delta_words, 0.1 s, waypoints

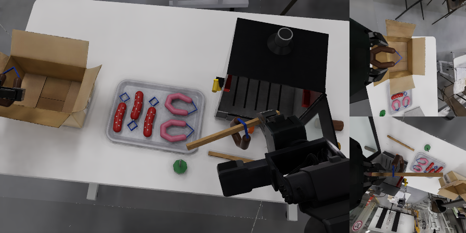R 177 605 235, -9 70 71, -25 -71 66, 10. L -383 693 340, 15 91 39, 97 -5 -25, 67. Camera 894, 0 93 37, 100 0 0

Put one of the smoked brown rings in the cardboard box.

R right 0 tipaway 0 close 10 L left 13 down 3 away 6 tipnear 2 ccw 2 tipleft 2 close 7
